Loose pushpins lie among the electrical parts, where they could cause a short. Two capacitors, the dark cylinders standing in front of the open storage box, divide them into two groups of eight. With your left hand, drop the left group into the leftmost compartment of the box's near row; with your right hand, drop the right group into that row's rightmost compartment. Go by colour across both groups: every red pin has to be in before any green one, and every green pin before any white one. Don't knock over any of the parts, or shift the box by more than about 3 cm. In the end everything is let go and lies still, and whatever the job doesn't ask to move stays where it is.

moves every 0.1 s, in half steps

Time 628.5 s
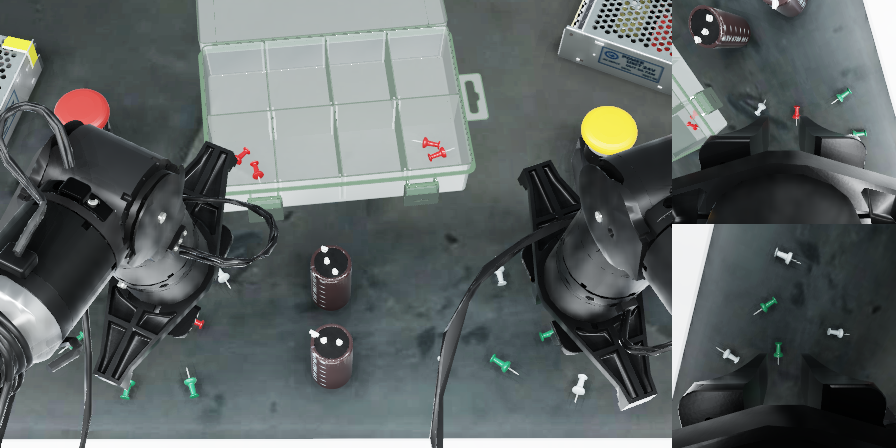C561 R539706345493599516462483591025 L477704347508597522461524411026

L493514492495500503500
L493514492495500503500
L493512492
L494510494
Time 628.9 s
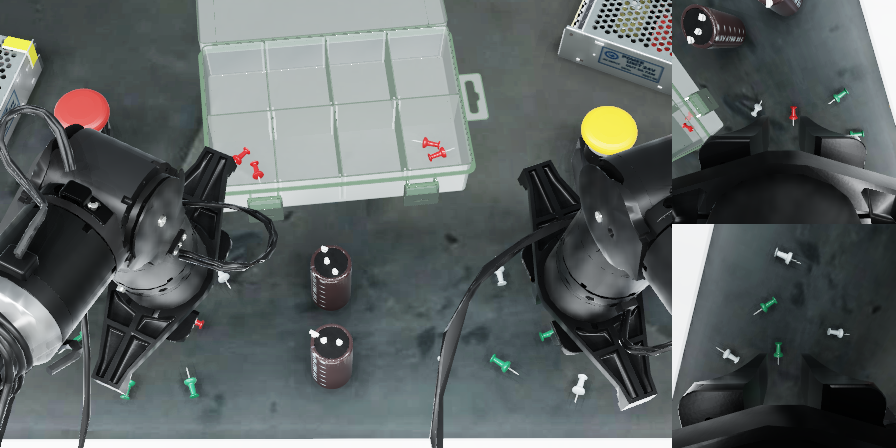C561 R539706345493599516462483591025 L476705347508597521461523411026

L496508498
L497504499
L497504499
L497504499
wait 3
L500524500493500504500
L500546500490500506500
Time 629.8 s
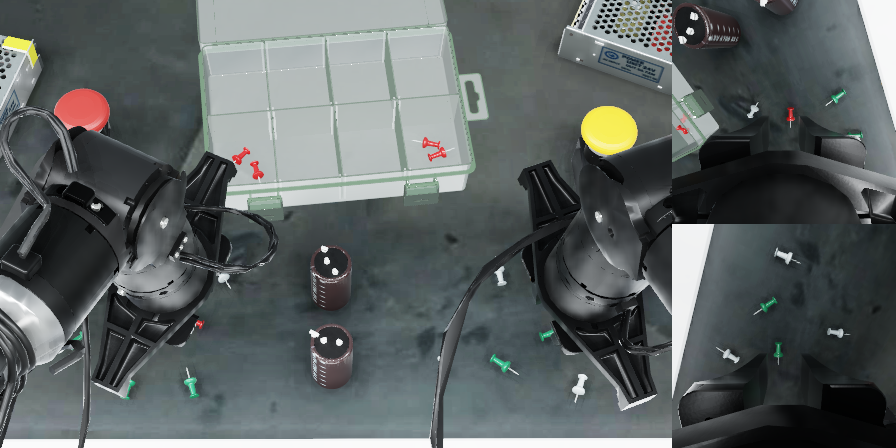C561 R539706345493599516462483591025 L476707346507598519460520410026

L500548500490500506500
L501536502491500505500
L501526502495500503500
L499520503495498503500
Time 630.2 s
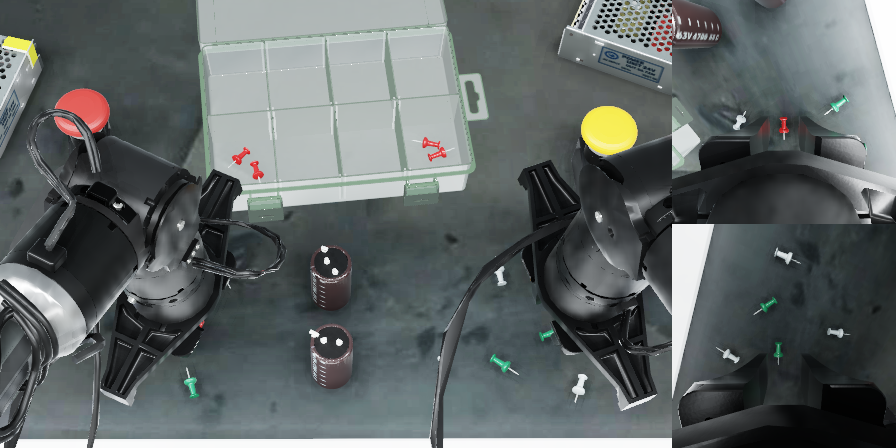C561 R539706345493599516462483591025 L476712346504599515460515410026

L501516502497498502474
L500512500497500502474
L502488508503500498489
L503464517511498496495
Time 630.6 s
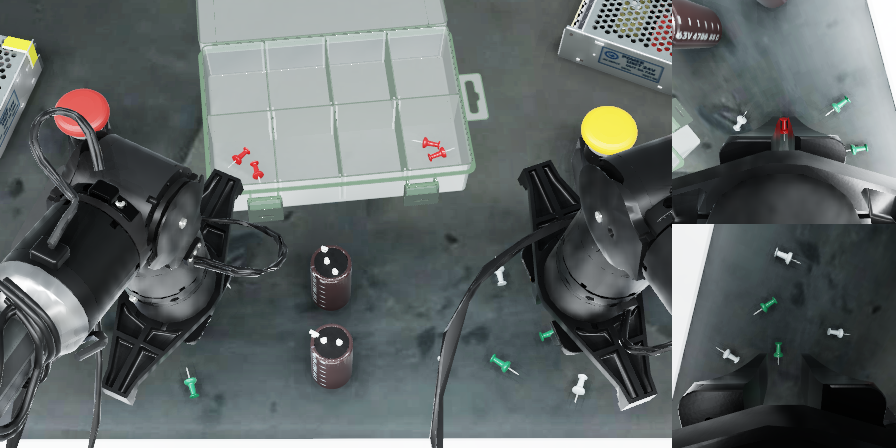C561 R539706345493599516462483591025 L476713346504599515460515410007

L511430551524496489495
L521398585537496484495
L522402596537496484495
L519430590529494486495
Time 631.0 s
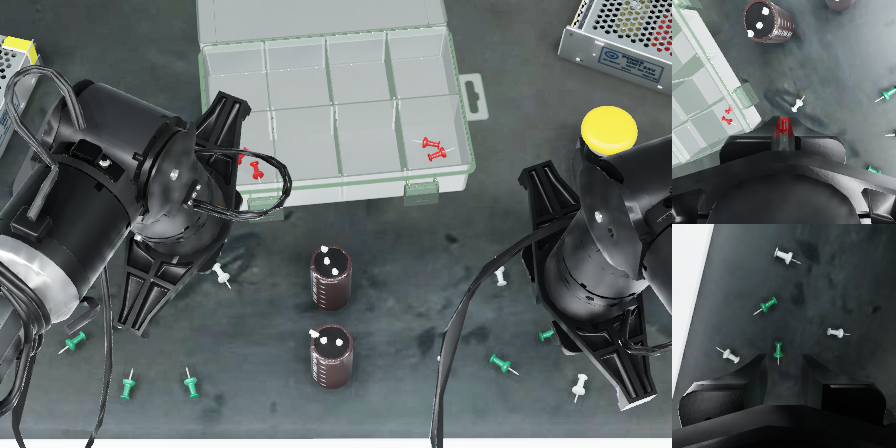C561 R539706345493599516462483591025 L480700358511595530463532413007

L510466559517496493495
L503482530510498497494
L501484513505498497495
L500480509505498497495
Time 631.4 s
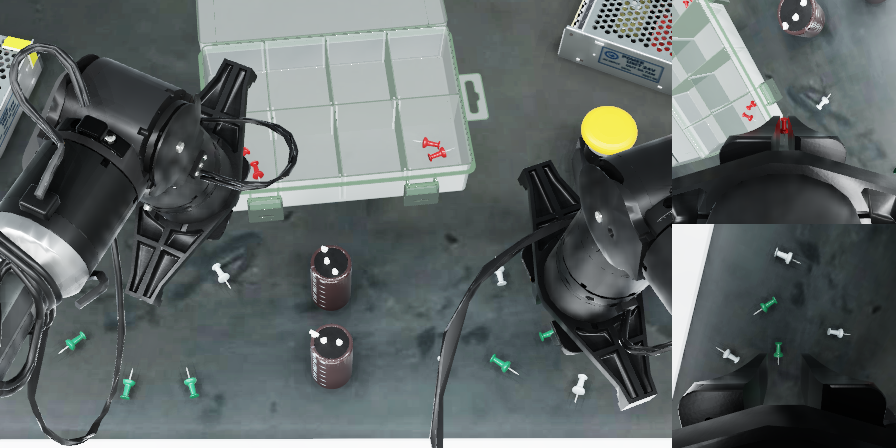C561 R539706345493599516462483591025 L481700363512594533464535413007

L500480509507498496494
L500480509507498496495
L500482509505498497495
L502482508505498497495
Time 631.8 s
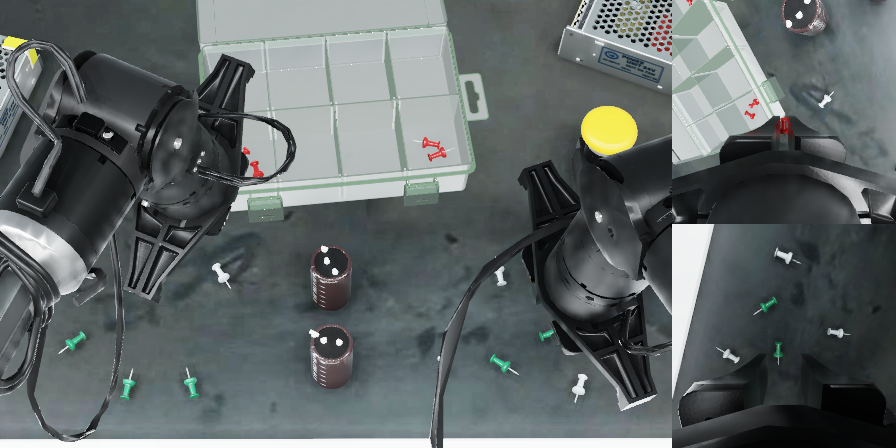C561 R539706345493599516462483591025 L481699363513593533464536414007

L503486505
L501494502
L501496502
L501496502
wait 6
R498522501495500499500 L504498516504500500495
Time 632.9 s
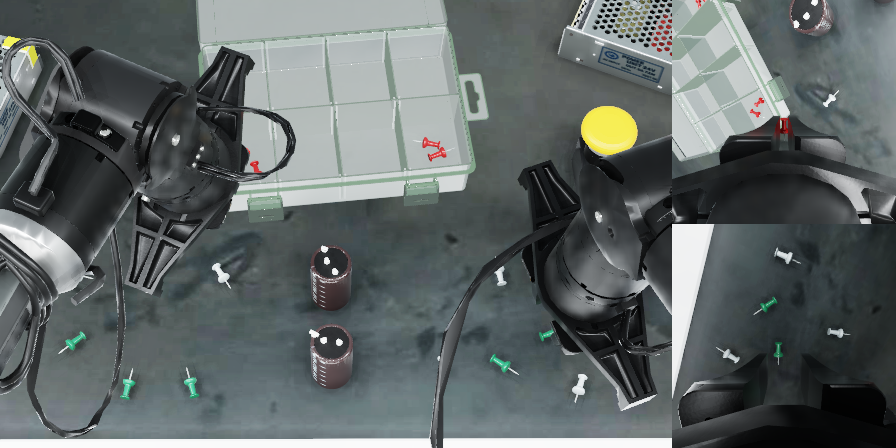C561 R539706345493599515462483591025 L481697364513593535465537414007

R499542503489500497500 L506496531508500498495
R501548502488500495500 L513498564513498495495
R500538500491500496500 L517508587515498494495
R499526503494500497500 L514532573508498498495
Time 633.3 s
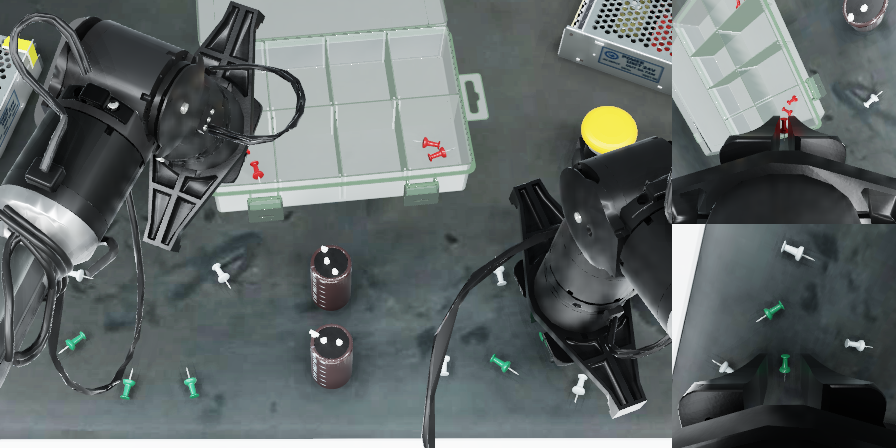C561 R539713345496599509462490592025 L483696374516589543468545417007

R499520503 L508550546498498501495
R499514503497500499475 L505540520497500502514
R499512503497500499475 L501520506498500501513
R494494510504500502488 L496480493503502501508
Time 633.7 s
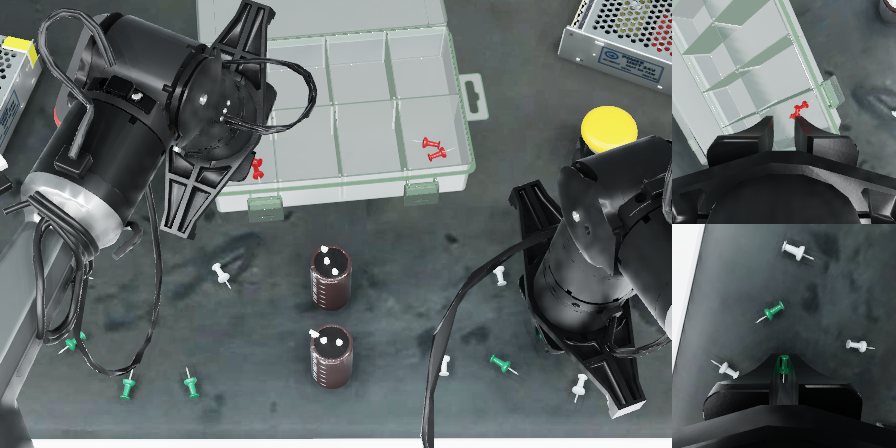C561 R539713345496600509462491592007 L484701378515590542468545416018

R491474517509500504494 L497452486507506501500
R474446547521498509494 L489444440504524511500
R458418575533498513494 L483450394499542523500
R444414599537496516494 L480490364489564534508
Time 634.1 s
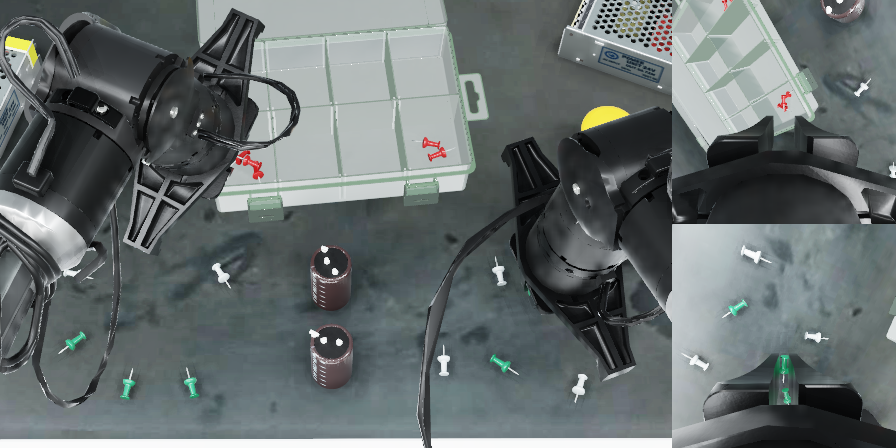C561 R536706353492598519462480590007 L481693368515590540455543422020

R436422610537496516494 L483528353484576541508
R442444600530496513494 L485564352478586542500
R452460581524498509494 L483582353475588542500
R470470549516498507494 L486576379478580533500
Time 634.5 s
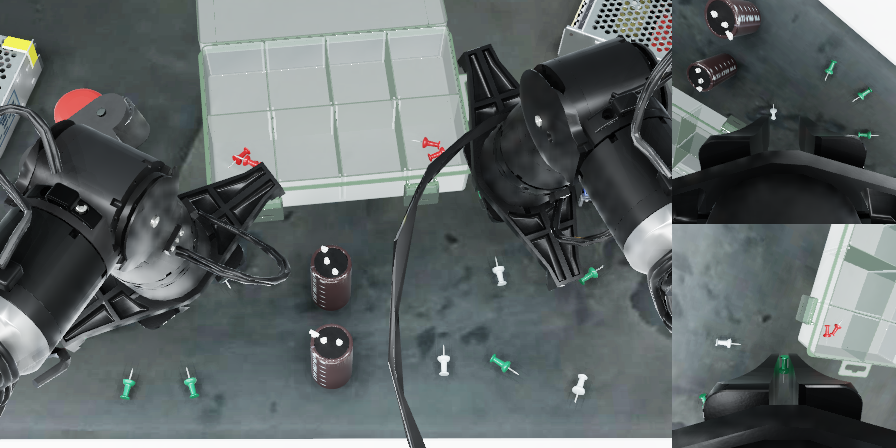C561 R527701368487594531462466586007 L478699344510596525418522448026

R484474525510500506494 L489564400479570528500
R493472511509500504494 L493544439485546518500
R493470508510498506494 L497532467490524510500
R494470510510498506494 L498524480492510507500
